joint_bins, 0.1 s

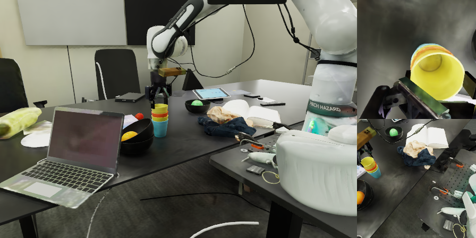R joints 17 38 10 -100 -7 136 16, 593 286 147, -3 1 -100, -24 97 2, 78. Camera -333 775 418, 80 -51 -30, -54 -84 0

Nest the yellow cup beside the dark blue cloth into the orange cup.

128 128 128 128 128 129 128 111
